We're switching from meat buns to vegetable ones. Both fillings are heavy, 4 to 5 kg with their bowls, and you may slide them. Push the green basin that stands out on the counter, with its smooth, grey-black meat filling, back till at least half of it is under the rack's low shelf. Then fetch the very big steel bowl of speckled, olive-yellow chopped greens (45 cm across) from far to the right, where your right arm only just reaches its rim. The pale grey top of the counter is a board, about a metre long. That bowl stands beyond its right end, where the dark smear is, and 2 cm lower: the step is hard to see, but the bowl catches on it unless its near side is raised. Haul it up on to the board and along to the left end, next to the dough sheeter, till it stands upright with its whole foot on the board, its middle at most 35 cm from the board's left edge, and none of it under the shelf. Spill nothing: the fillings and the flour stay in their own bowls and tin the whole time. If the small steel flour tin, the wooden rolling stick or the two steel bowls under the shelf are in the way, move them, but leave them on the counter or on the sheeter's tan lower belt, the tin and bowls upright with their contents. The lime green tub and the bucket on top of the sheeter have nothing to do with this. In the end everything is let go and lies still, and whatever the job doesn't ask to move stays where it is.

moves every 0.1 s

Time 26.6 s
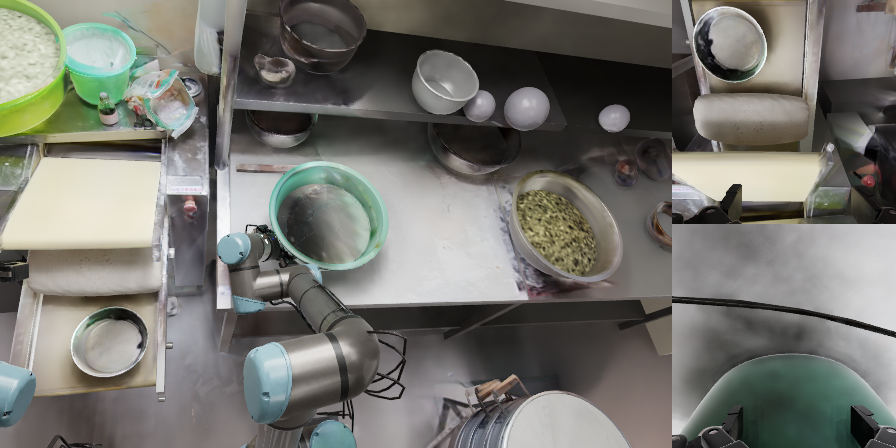C559 R539809400551575542436501577088 L390733338494588546401500488087

R523498506501495500500
R523498507501495500500
R523498507501495500500
R523498508501495500500
R523497508501495500500
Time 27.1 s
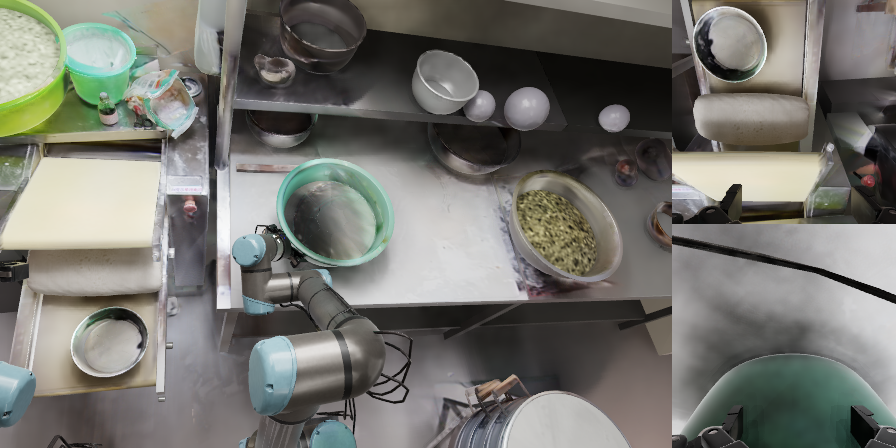C559 R547809402549575545431501573088 L390733338494588546401500488087

R523497509501495500500
R524497509501495500500
R522497508501495500500
R522497508501495500500
R522498509501495500500
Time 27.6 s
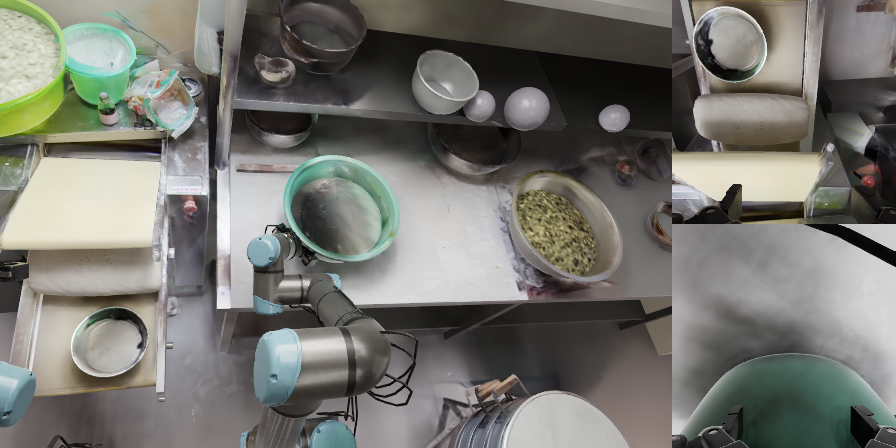C559 R553809405546575548427500569088 L390733338494588546401500488087

R522497509501495500500
R522497510501495500500
R522498510500495500500
R523498510500495500500
R521498510500495500500
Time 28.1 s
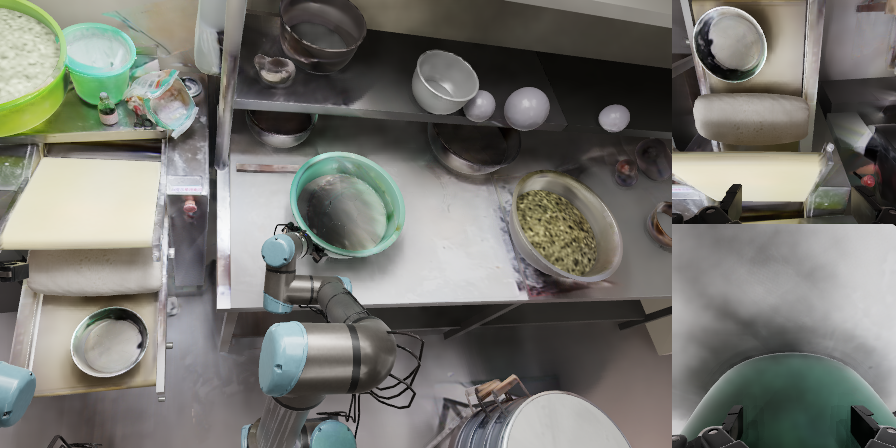C559 R559808408543575550424500565088 L390733338494588546401500488087

R521499510501495500500
R521499511501495500500
R521499511501495500500
R521499512501495500500
R521499512500495500500
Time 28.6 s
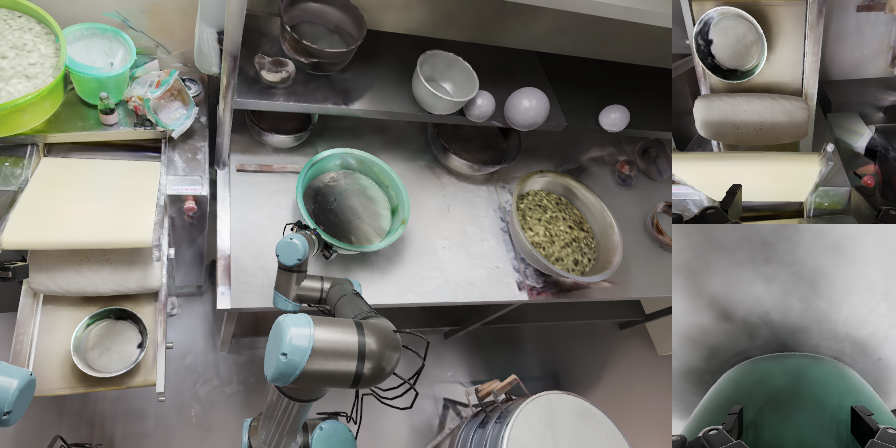C559 R566808411540575553420500560088 L390733338494588546401500488087

R522498512500495500500
R520498511500495500500
R523498513501494500500
R527498517501493500500
R527497518501493500500
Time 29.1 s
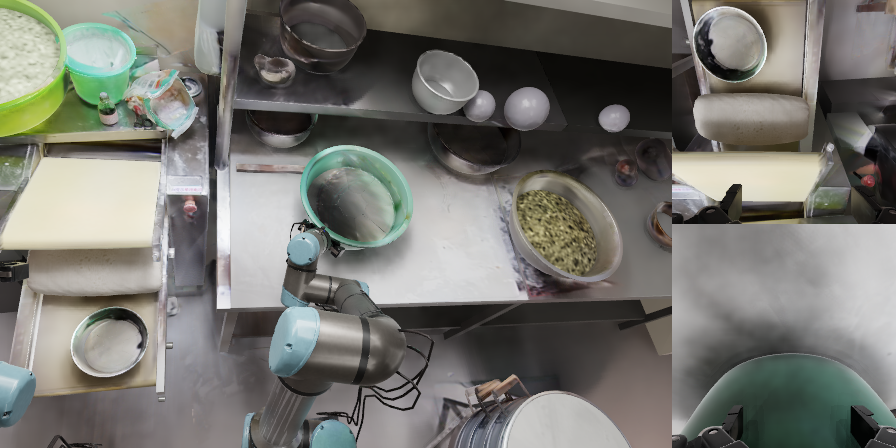C559 R571809414538575555417500556088 L390733338494588546401500488087

R525497517501494500500
R523497516501494500500
R522497515501494500500
R520497513501495500500
R519497514501495500500
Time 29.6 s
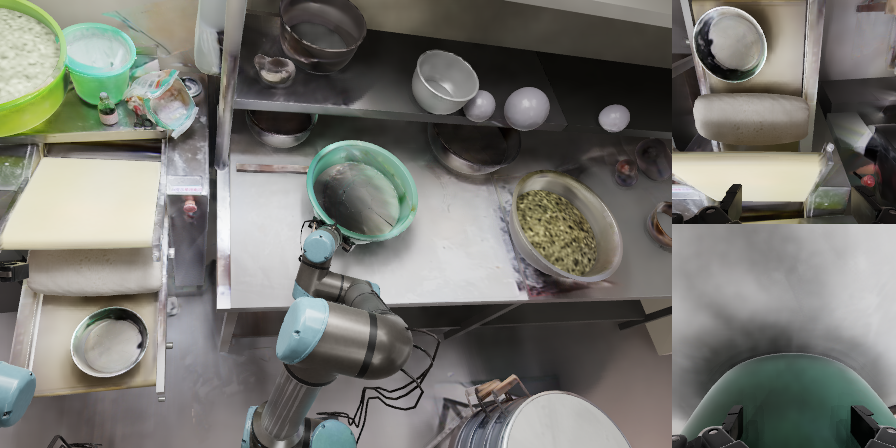C559 R578808418534575557414500551088 L390733338494588546401500488087

R519497514501495500500
R519497515501495500500
R519497516501495500500
R519497516501495500500
R519497516501495500500
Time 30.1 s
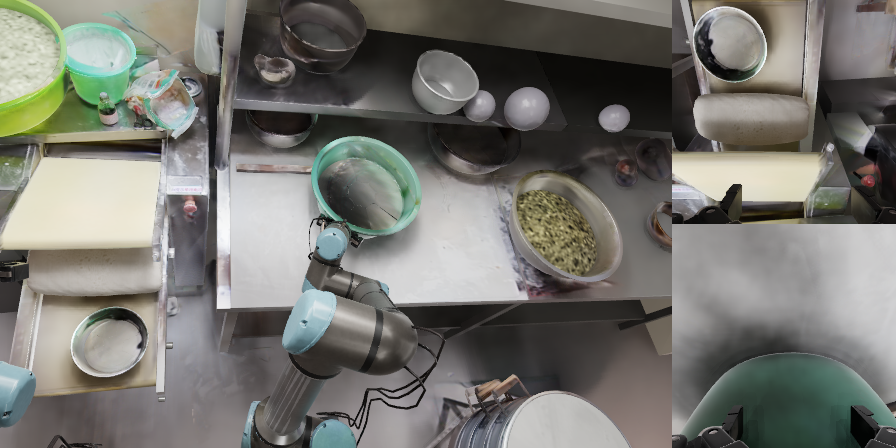C559 R583808422531575559412500547088 L390733338494588546401500488087

R518498515500495500500
R518497515500495500500
R518498516500495500500
R518498516501495500500
R518498517501495500500
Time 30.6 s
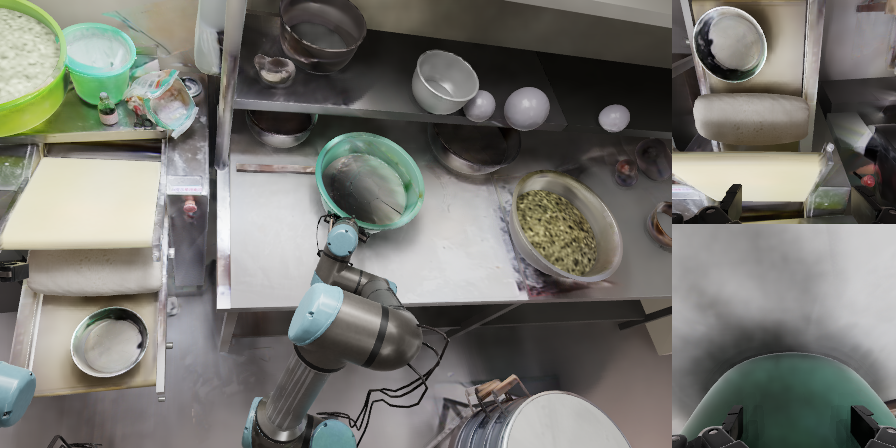C559 R588808426528575560409500542088 L390733338494588546401500488087

R519498518501494500500
R523498523501493500500
R523497522501493500500
R525496525501492500500
R524496524501493500500
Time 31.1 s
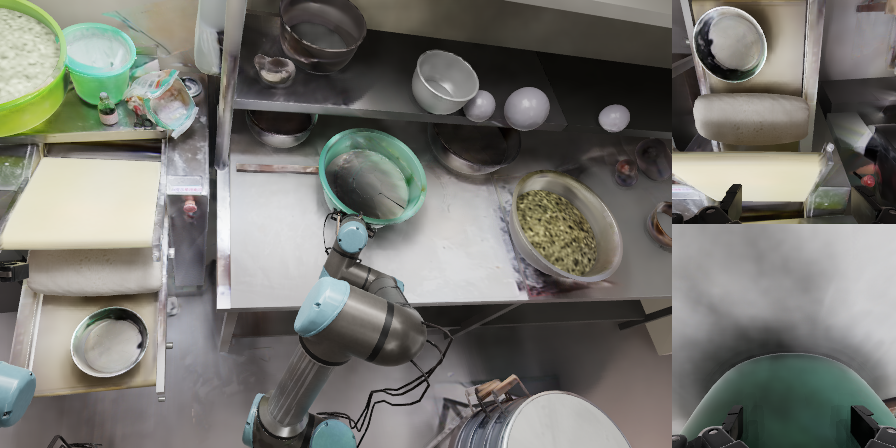C559 R593808431525575561407500537088 L390733338494588546401500488087

R520497521501494500500
R519497520501494500500
R518498520501494500500
R517498519501494500500
R515498518501495500500
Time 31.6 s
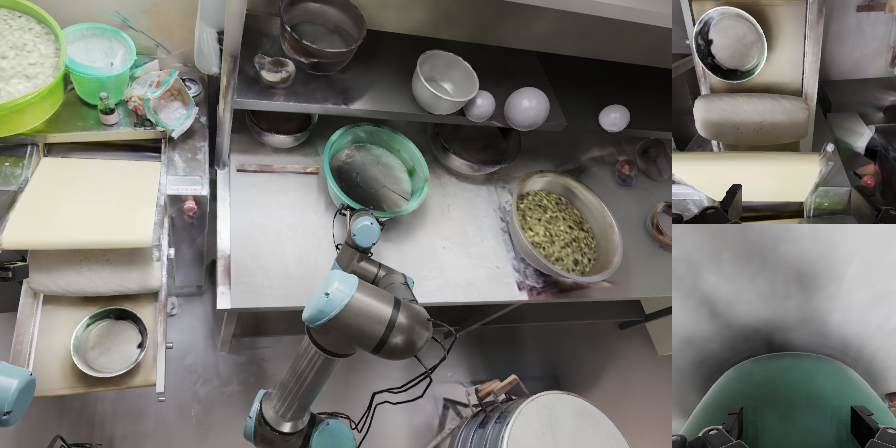C559 R598808437521575563405500532088 L390733338494588547401500488087

R515498518501495500500
R515498518500495500500
R515498519500495500500
R515498519500495500500
R516498520500494500500
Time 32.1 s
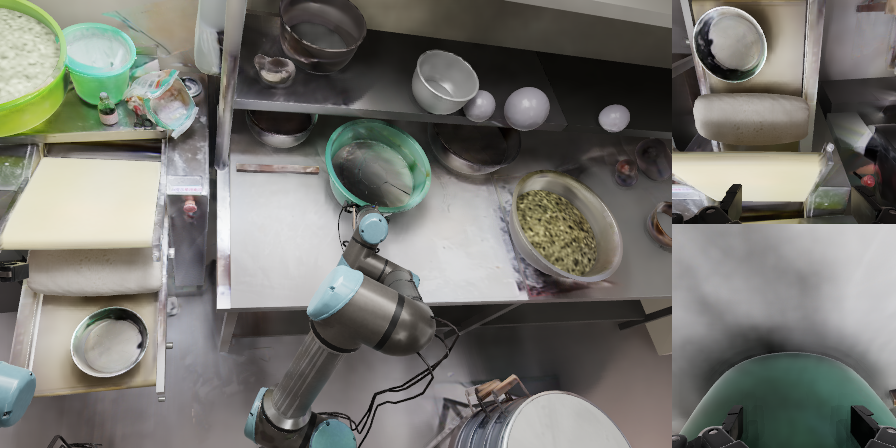C559 R602808441518575564404500527088 L390733338494588547401500488087

R519498525501493500500
R518497523501494500500
R518497525501493500500
R517496524501494500500
R515497523501494500500
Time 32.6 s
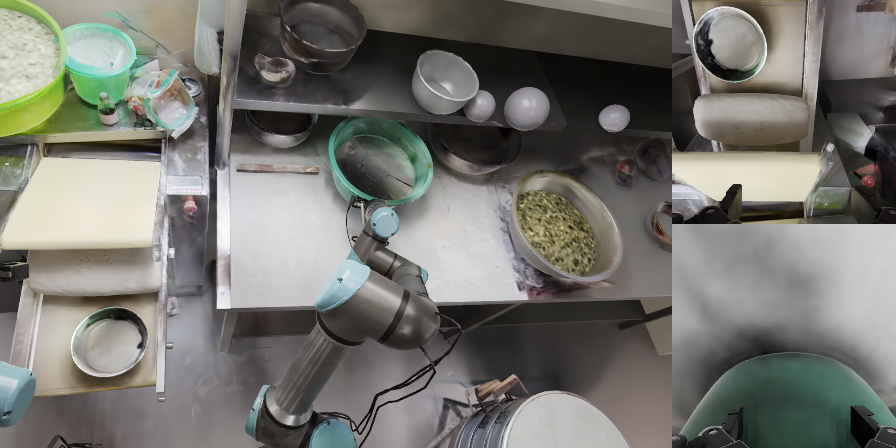C559 R607808448514575565402500521088 L390733338494588547401500488087

R514497522501494500500
R513498522501494500500
R513498522500494500500
R512499520500495500500
R512499520500495500500
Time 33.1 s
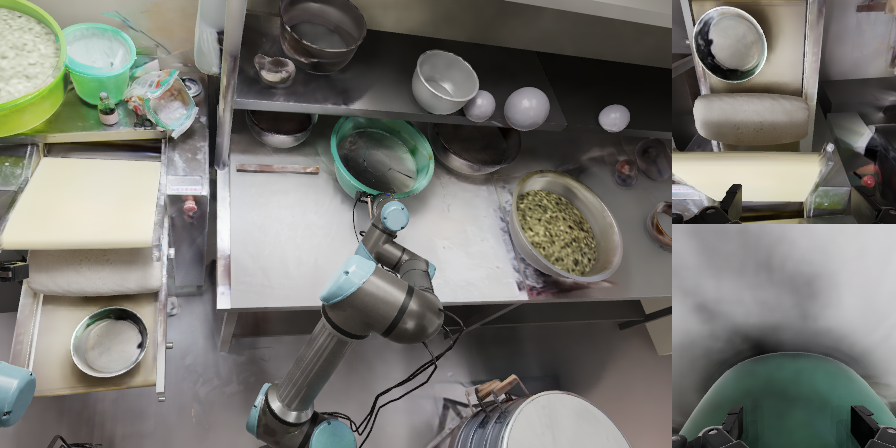C559 R611808454510575566401500516088 L390733338494588547401500488087

R511499521501495500500
R511499522501495500500
R511499522501494500500
R511498523501494500500
R511498523500494500500
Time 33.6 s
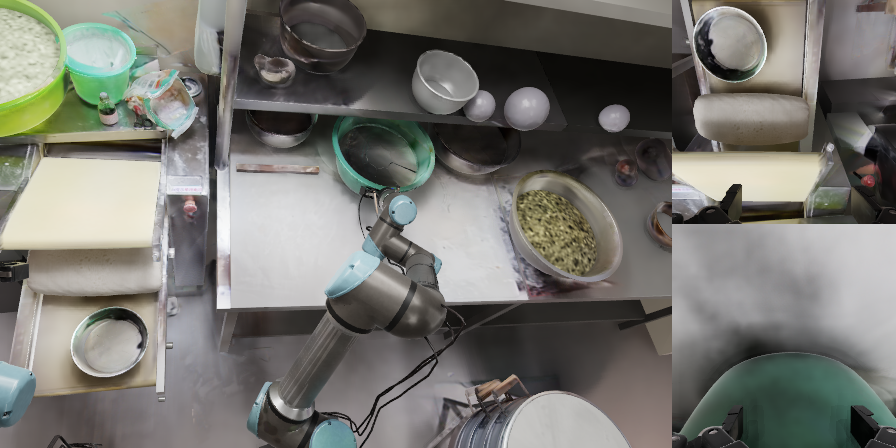C559 R615808460507575566401500510088 L390733338494588547401500488087

R510498521500495500500
R509498521500495500500
R510498524500495500500
R511498530500494500500
R511497530501494500500
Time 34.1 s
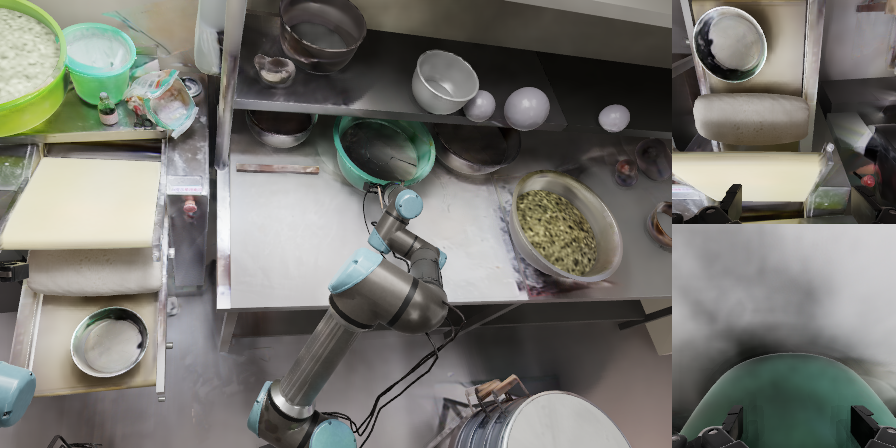C559 R617808466504575566400500506088 L390733338494588547401500488087

R509498527501495500500
R509498526501495500500
R507498522501496500500
R509498528501495500500
R508497528501495500500
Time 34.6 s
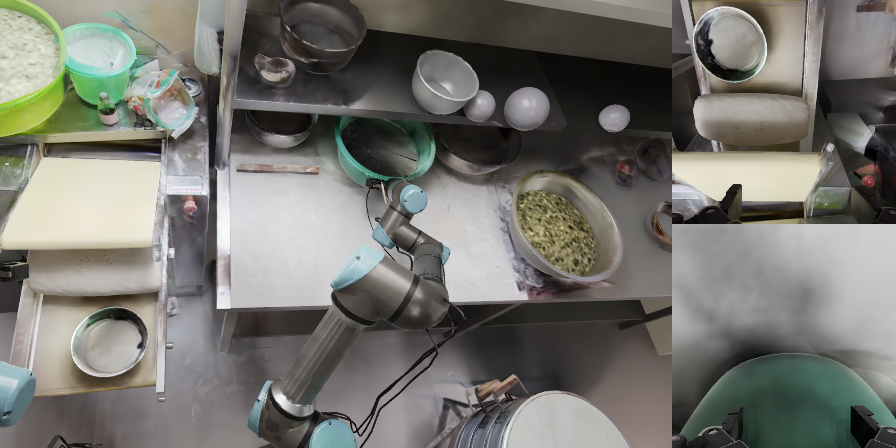C559 R619808470502575566400500503088 L390733338494588547401500488087

R509497534501494500500
R508497532501494500500
R507497529501494500500
R508497533501494500500
R507496529501495500500
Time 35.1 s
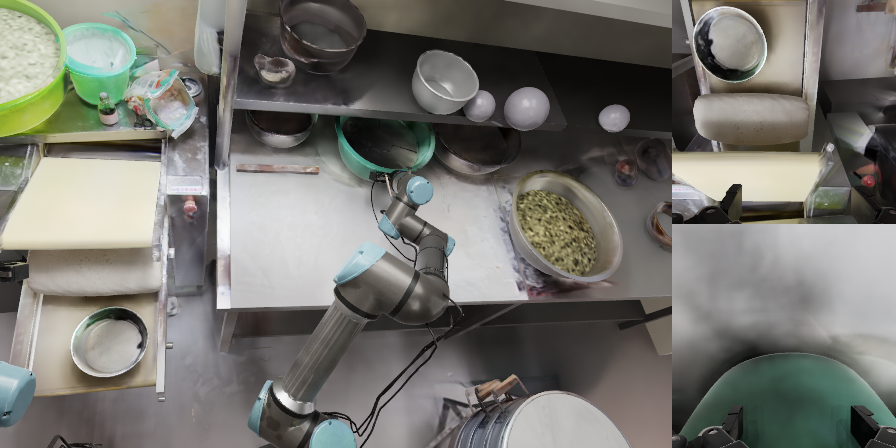C559 R622808479498575566400500497088 L390733338494588547401500488087

R505497526501495500500
R504498524500495500500
R504498524500495500500
R503498524500495500500
R503498525501496500500
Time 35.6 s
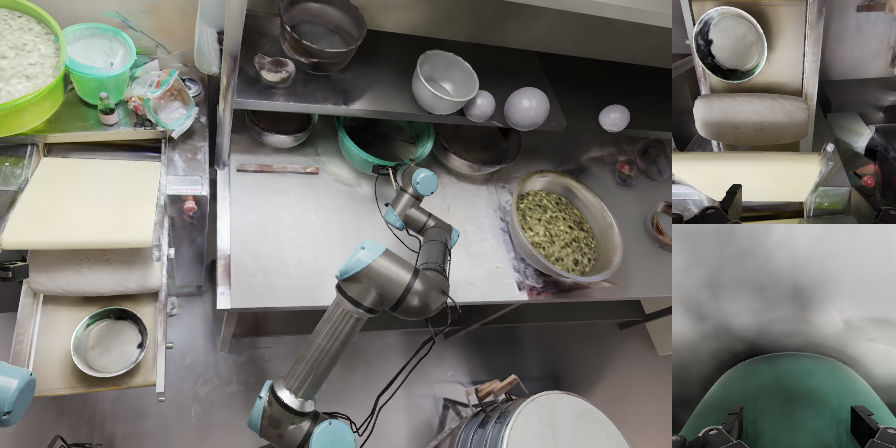C559 R624808485495575566400500493088 L390733338494588547401500488087

R503498525501496500500
R501498521501496500500
R500498519501497500500
R498498516
R497498513
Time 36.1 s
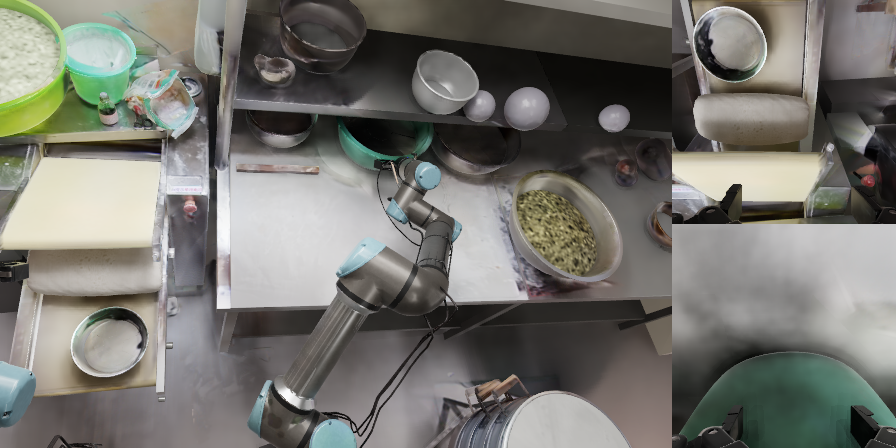C559 R625807492493574566401500490088 L390733338494588547401500488087

R497499511
R498491495
R499483480
R499471467500499500460
R502462459500500500460
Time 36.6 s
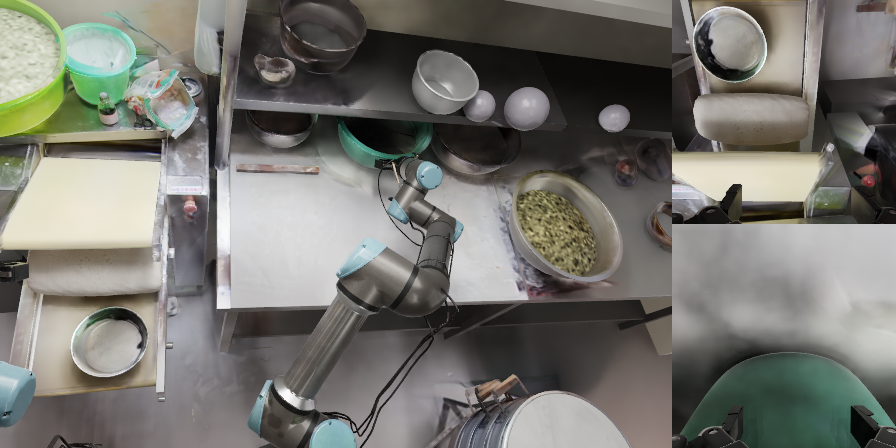C559 R625804489493574566401500489088 L390733338494588547401500488087

R502457455500500500460
R502455454
R501465465500500500464
R500475476500500500479
R499485486500500500493
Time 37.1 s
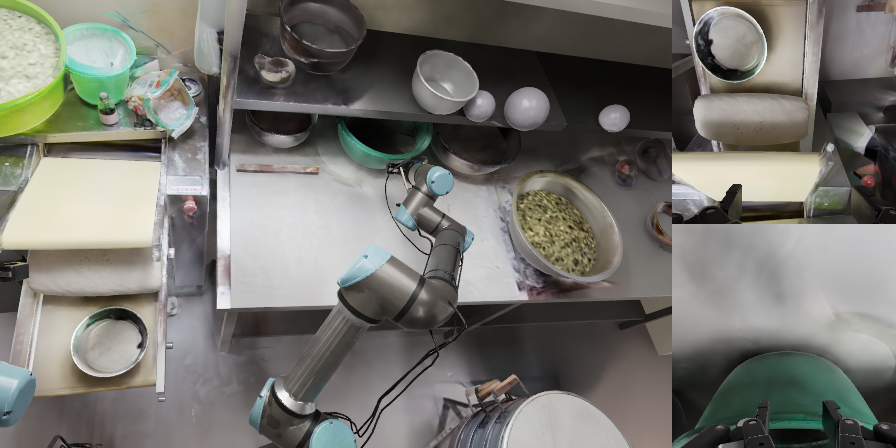C559 R626794478493575566401500489048 L390733338494588547401500488087

R499492493500500500494
R500500500
R500500500
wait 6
R508501500500500499500
R532502496499500495500
R568503490497500489500
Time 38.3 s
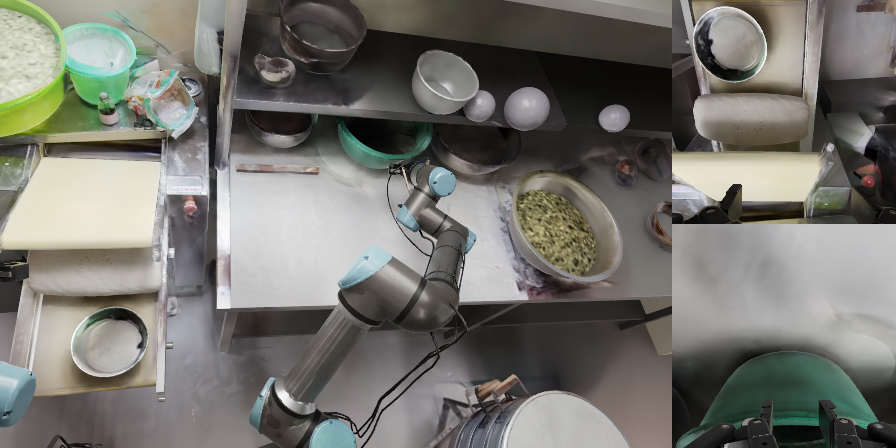C559 R629792477494575566401502489042 L390733338494588547401500488087

R609504480495499483500
R648505466492499477500
R625504470493499480500
R646505456490499478500
R608503464492499484500
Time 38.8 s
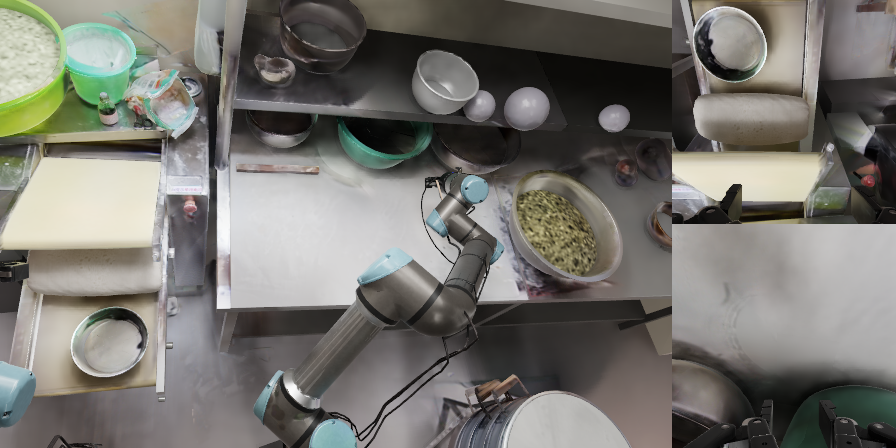C559 R666794470509578561403521487042 L390733338494588547401500488087

R632504448489498481500
R600503458491498485500
R625503440488498482500
R595503452490498486500
R616503434487498484500
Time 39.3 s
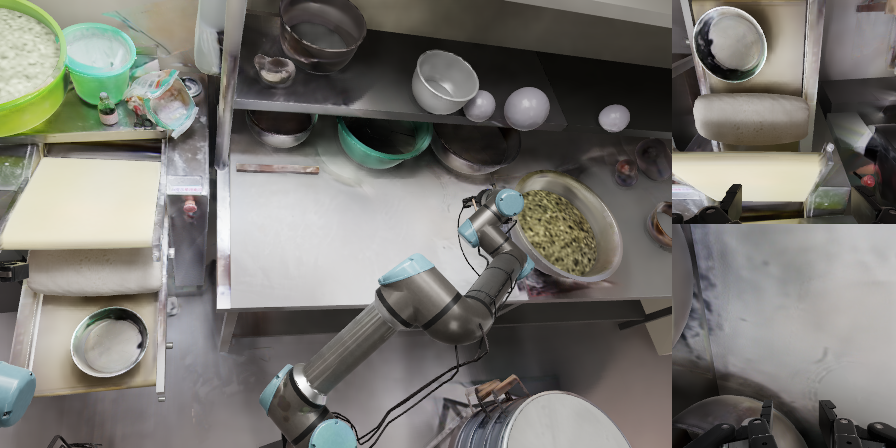C559 R701795456522581554408536482042 L390733338494588547401500488087

R587502448489498488500
R602502433487498487500
R605502424485497487500
R584502438488498490500
R578502438488498491500
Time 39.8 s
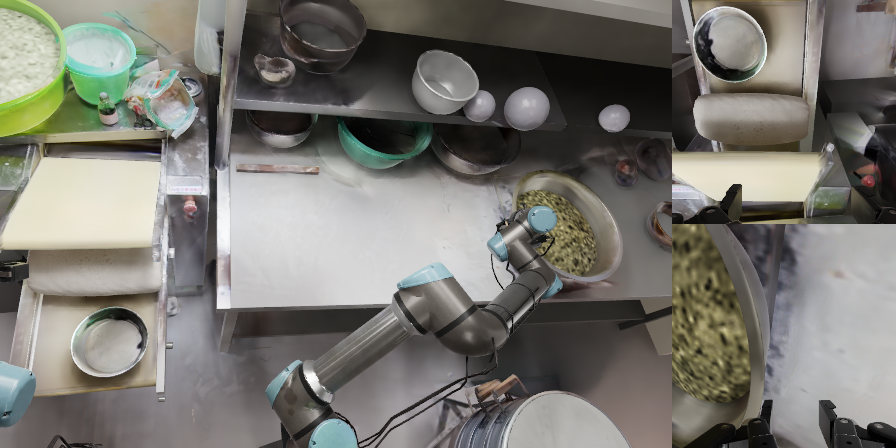C559 R731795437532584544415546475042 L390733338494588547401500488087

R558502451491498493500
R540501465494499495500
R525501477496499497500
R513501488
R506501494
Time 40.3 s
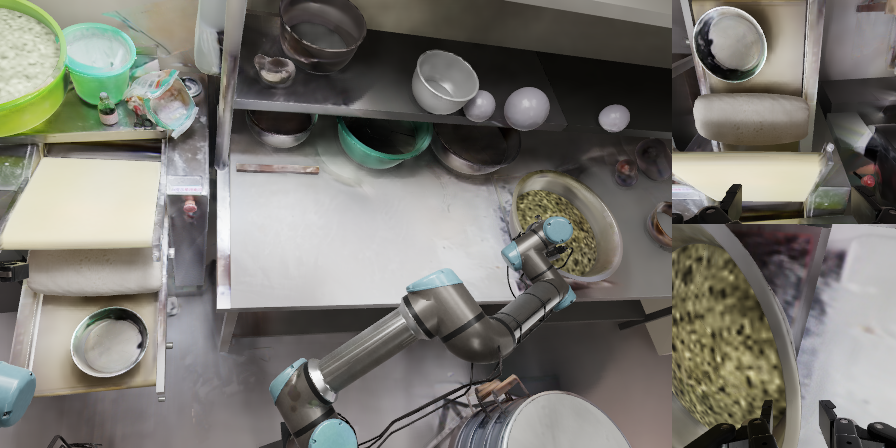C559 R743795427536585539417548471042 L390733338494588547401500488087

R503501497
R501500498
hold
hold
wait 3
R500497500500499500508
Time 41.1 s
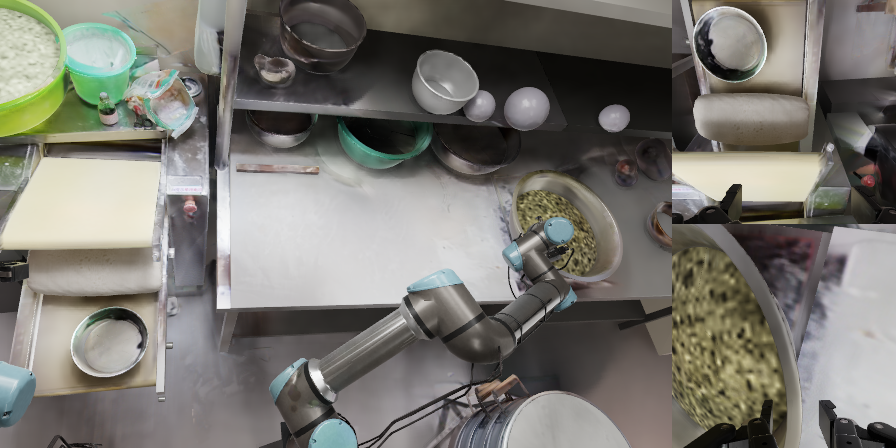C559 R743796426536585538417548471042 L390733338494588547401500488087

R500496500500497500508
R502501502500497500508
R505506505500497500508
R507511507
R508518509
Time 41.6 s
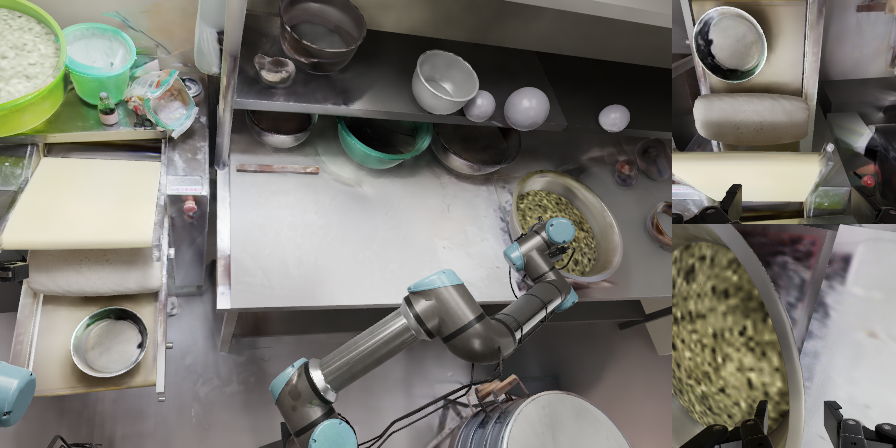C559 R744796427535585539418548468050 L390733338494588547401500488087

R508520509
R508521509
R508521510
R508521511
R508521511
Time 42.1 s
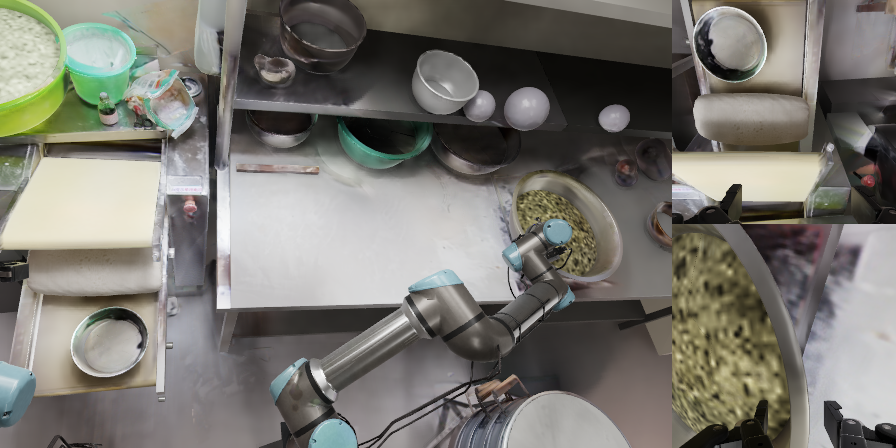C559 R747802430535585539418548468050 L390733338494588547401500488087

R508522511
R508522511
R508520510
R506515507500500500460
R504510505500500500460
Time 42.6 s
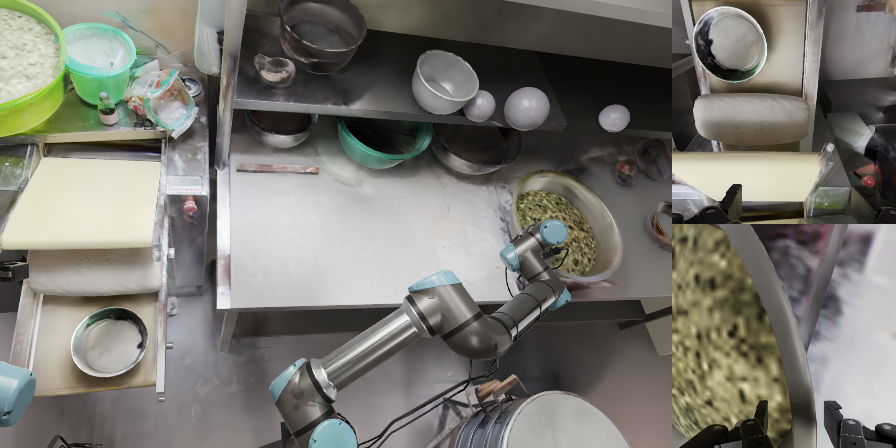C559 R749808432535585539418548468050 L390733338494588547401500488087

R502506503500500500460
R500504502
R500503502500500500460
R500503502500500500475
R499503502500500500489
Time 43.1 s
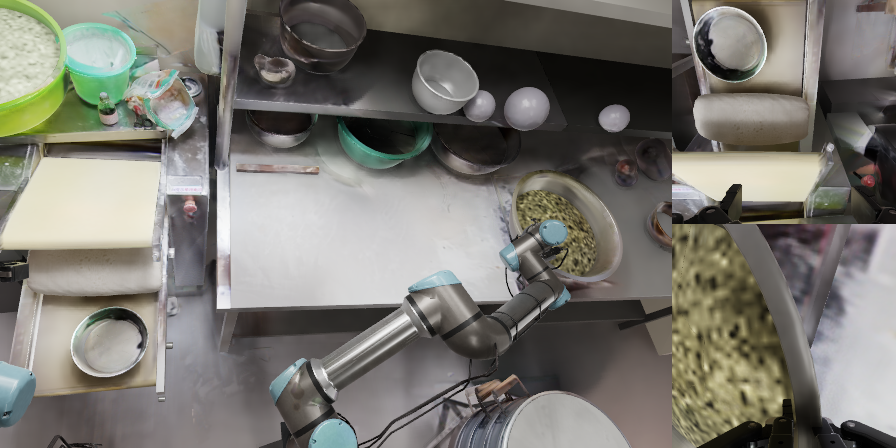C559 R750808433535585539419548468010 L390733338494588547401500488087

R499504501500500500490
R498502501500500501490
R498500501
R497497501500500502490
R497494501499500503490
R496491500499500504490
R496487500499500505490
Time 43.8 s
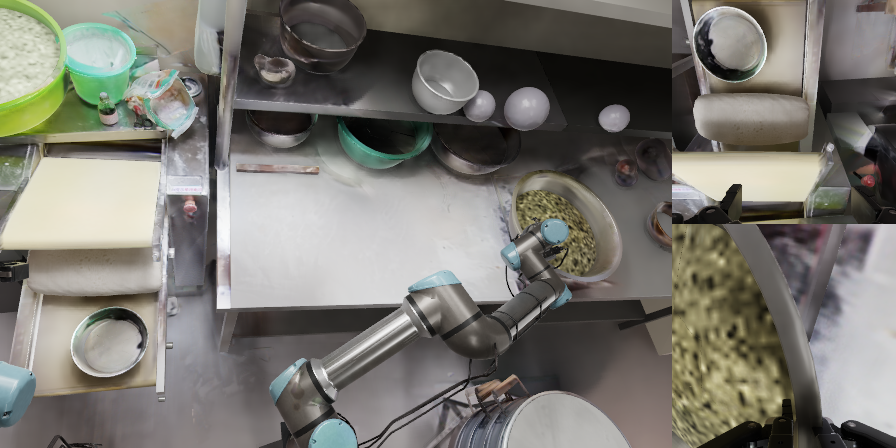C559 R749808433533586538417546468011 L390733338494588547401500488087

R496482501499500505490
R497479501499500505490
R497477501498500505490
R497476500498500505490
R496476500498500506490
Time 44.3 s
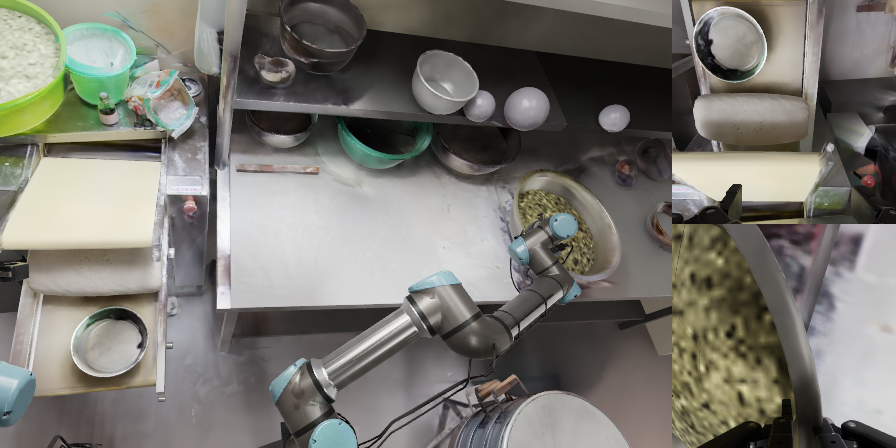C559 R748804433528589536415541467011 L390733338494588547401500488087

R496475500498500506490
R496477500499500506490
R497478500499500505490
R497480500499500504490
R498483500499500503490
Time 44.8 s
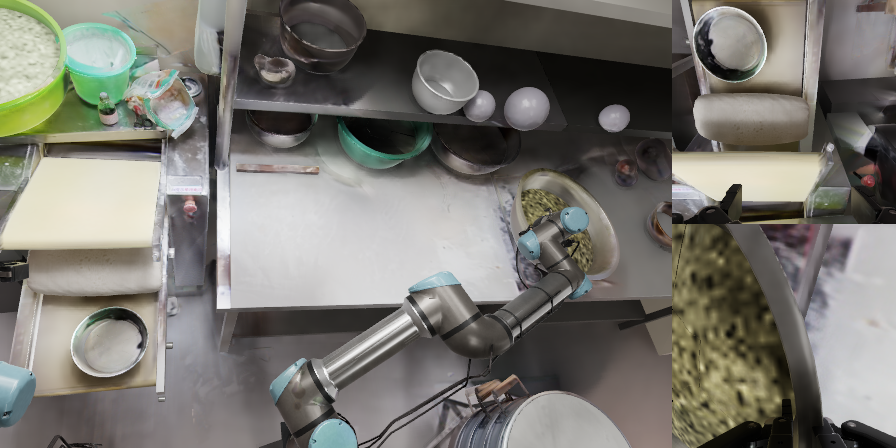C559 R747799433523591535413535466011 L390733338494588547401500488087

R499486500
R499489501
R500492501
R500493501
R500494501
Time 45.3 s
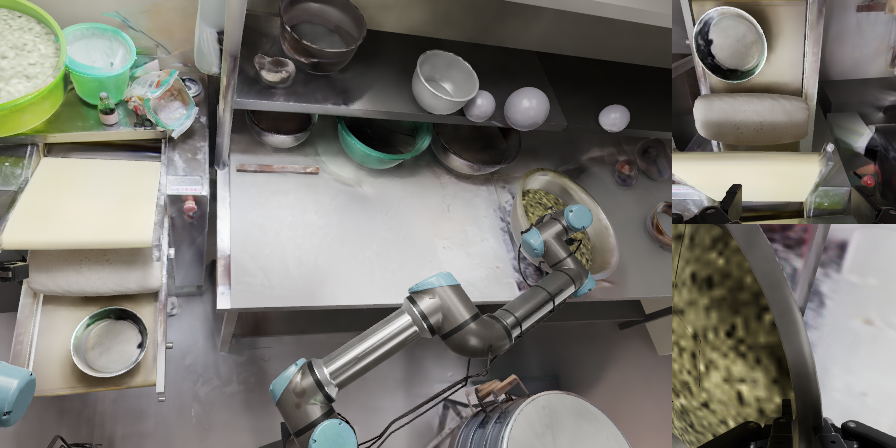C559 R746797433521592533412533466011 L390733338494588547401500488087

R500494501
R500494501
R500494501
R499494501
R497494500
R495494500501501500490
R494494500
R492492500
R491491500
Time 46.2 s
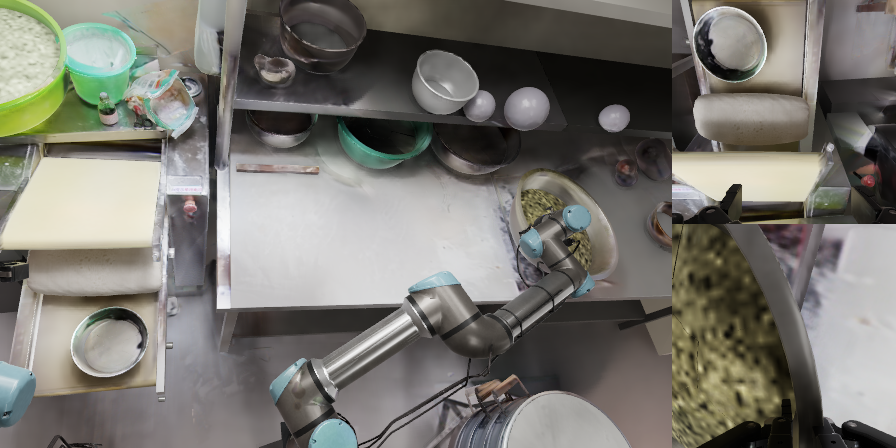C559 R745798432521592533411532467012 L390733338494588547401500488087

R490491500
R488492500501501499490
R487492500
R486492500
R486491500
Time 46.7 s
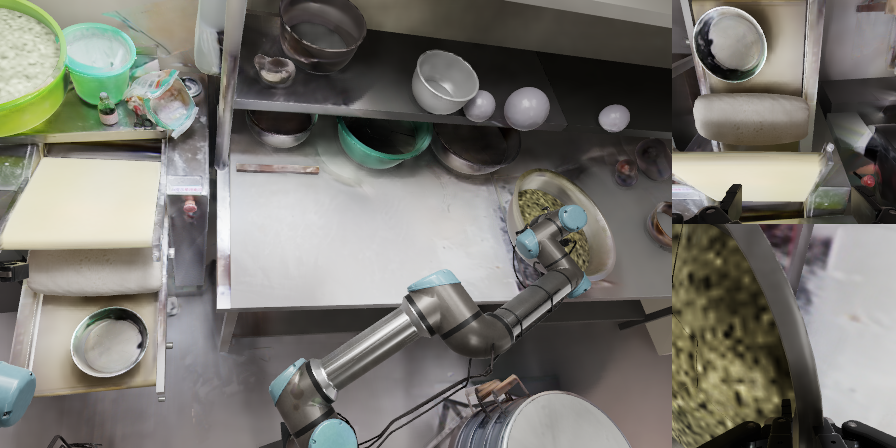C559 R742798432521592533411532467012 L390733338494588547401500488087

R485491500500501499490
R485491500
R485491500
R483492500501502499490
R480492499
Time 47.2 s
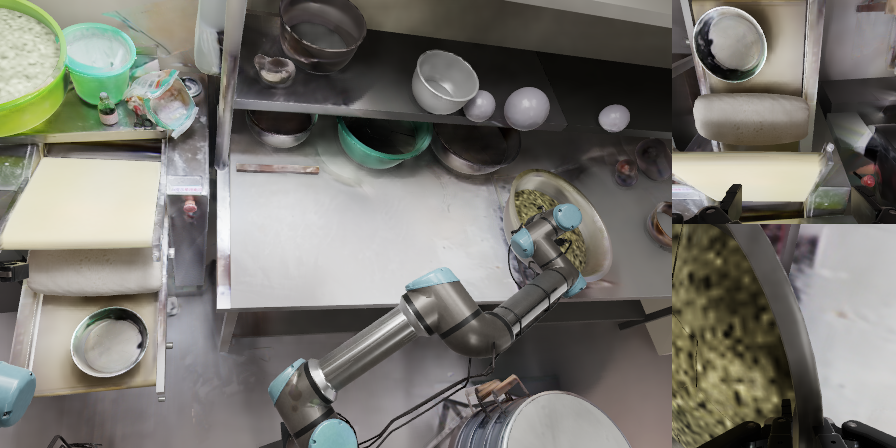C559 R737797431521592533411532468012 L390733338494588547401500488087

R484492499
R482492499
R481492499501501499490
R484492500
R482492500500501500490
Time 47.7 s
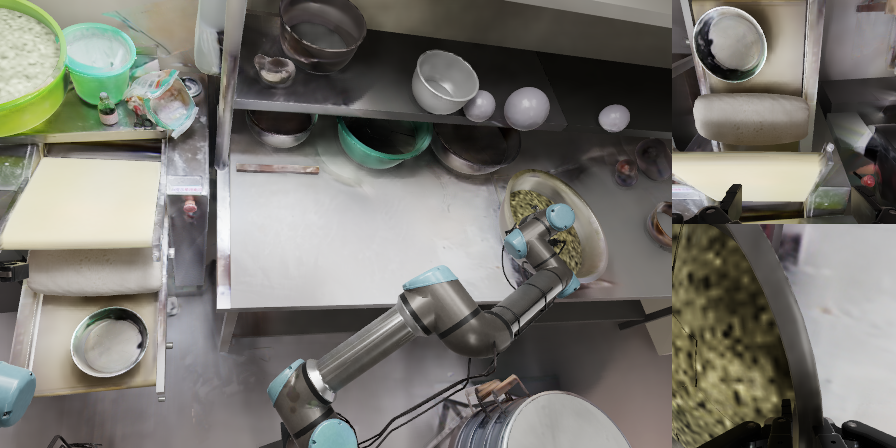C559 R732797431522592533410532470012 L390733338494588547401500488087

R481492500500502500490
R484492500
R482492500
R481492499
R484492499
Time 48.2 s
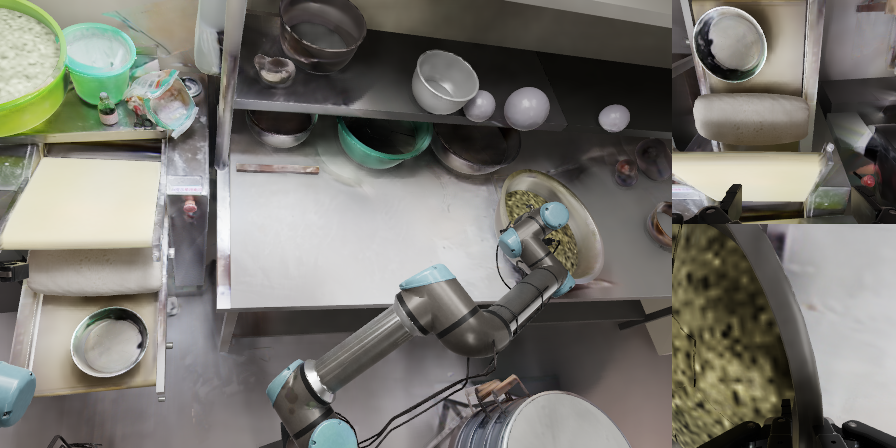C559 R728797430522592532410531471012 L390733338494588547401500488087

R482492499501501499490
R481492499
R484492500
R482492500
R481492500501501499490
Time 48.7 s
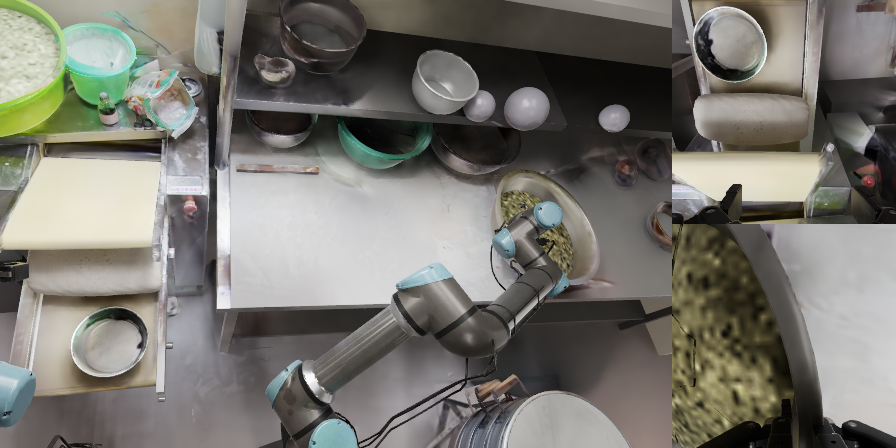C559 R722797430522592532409532472012 L390733338494588547401500488087

R484492500
R482493500
R481493500501501499490
R479493499
R482493500
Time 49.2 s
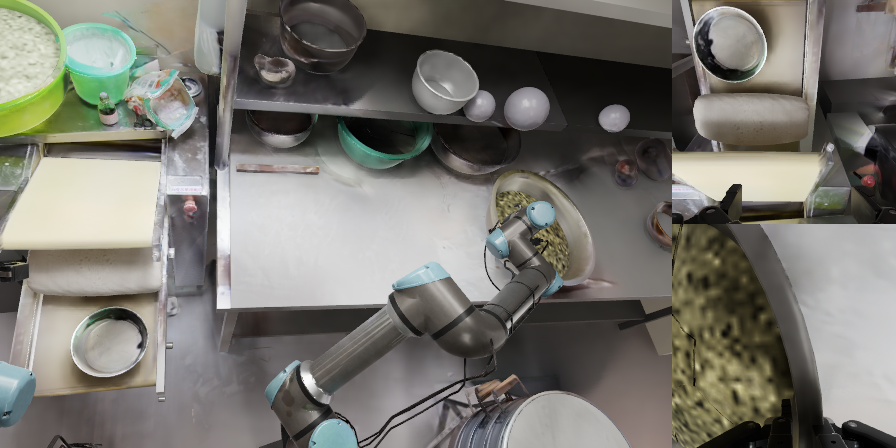C559 R717797429523592531409532473012 L390733338494588547401500488087

R481492500501501499490
R480492500
R478493499501502499490
R482493500
R481494499
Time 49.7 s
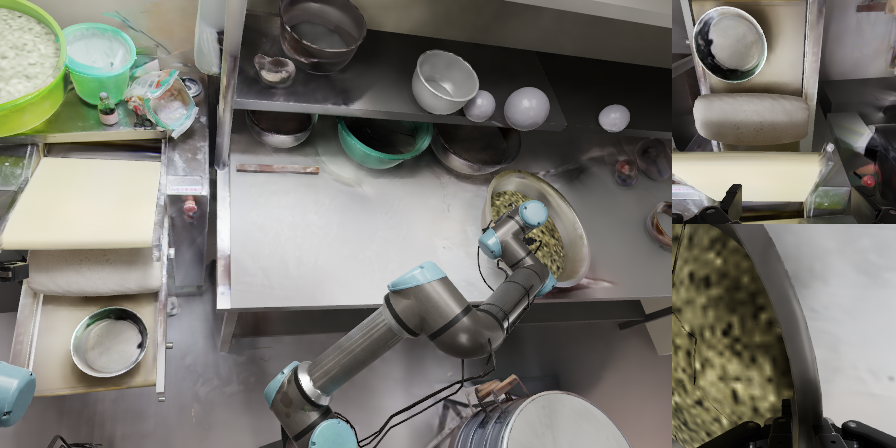C559 R711797428524592531409532474012 L390733338494588547401500488087

R480494499
R477495499
R480495500
R479496500501501499490
R478497500
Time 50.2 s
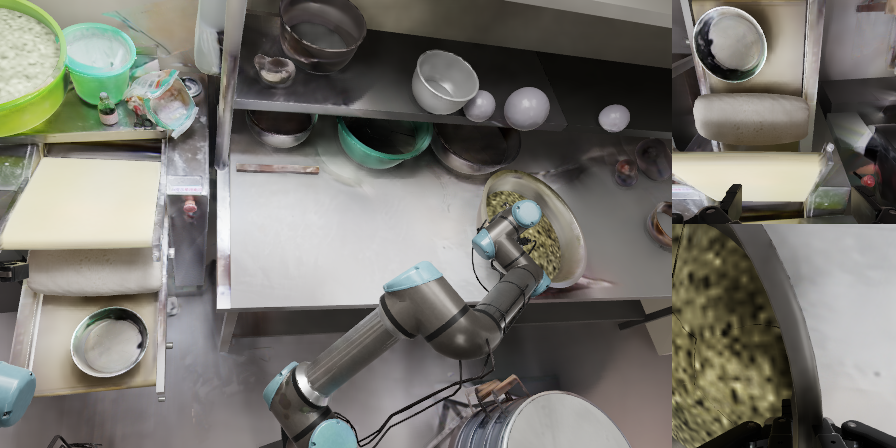C559 R706796428525592531409533475011 L390733338494588547401500488087

R476497500
R480497501
R479497500
R478497500500501499490
R476498500
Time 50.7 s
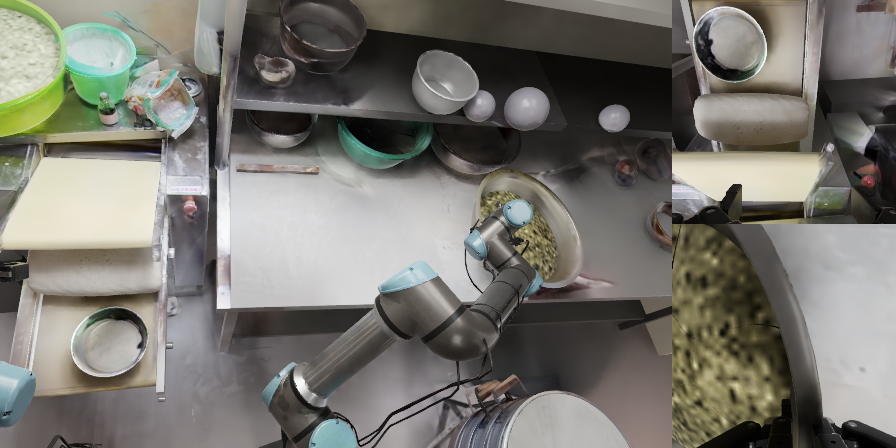C559 R700797427526592531409534476012 L390733338494588547401500488087

R480497500
R479497500
R478497500501501499490
R476497500
R475497499
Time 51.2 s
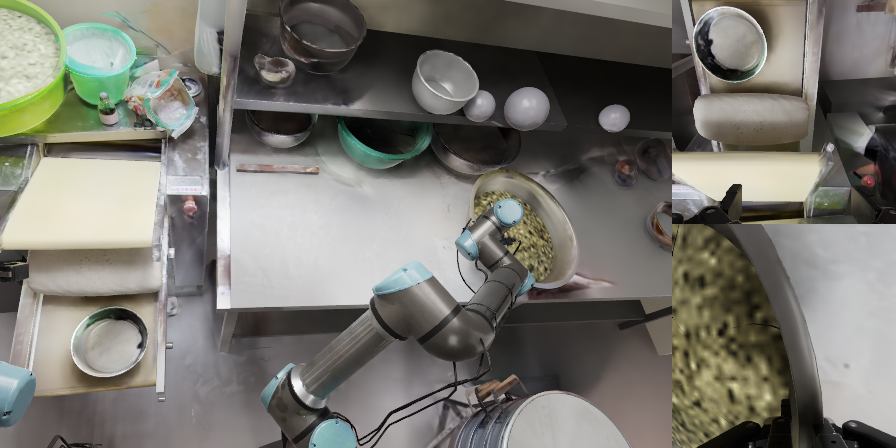C559 R695797427526591531409534477012 L390733338494588547401500488087

R479497500
R479497500
R478497500501501499490
R477497500
R475496499
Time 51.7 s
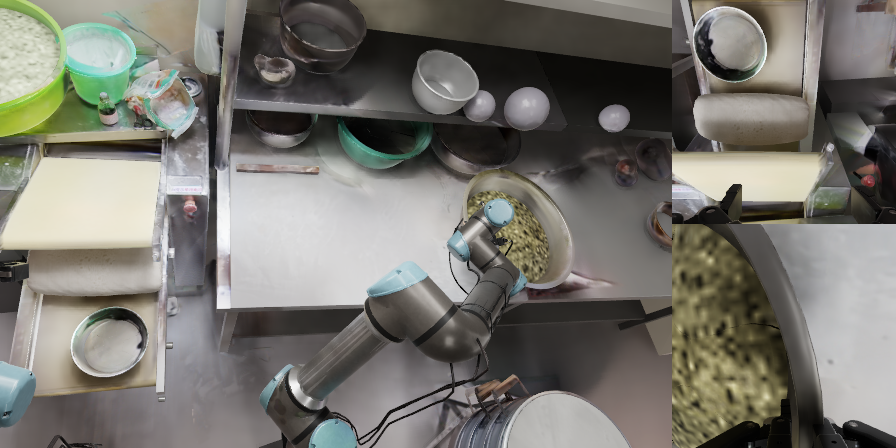C559 R688798426527591531409534478013 L390733338494588547401500488087

R480496500
R479496499501501498490
R479496500
R477496499
R476496499
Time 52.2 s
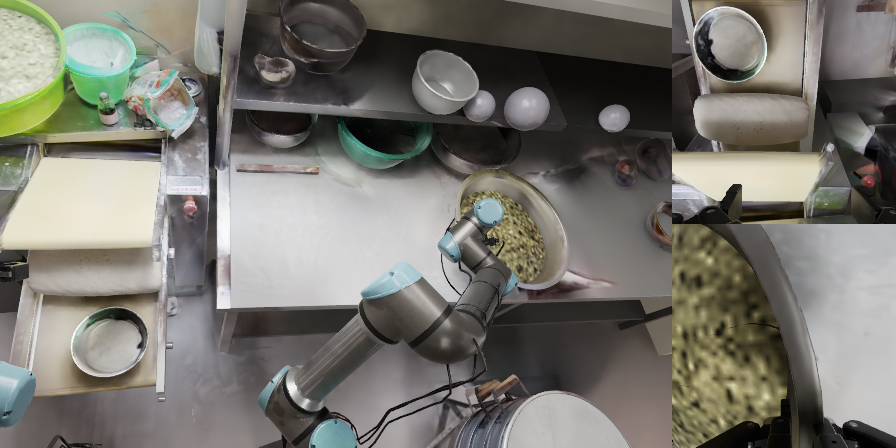C559 R682798425528591530409535479013 L390733338494588547401500488087

R475496499
R474496499501501498490
R479496500
R479496500
R478496500
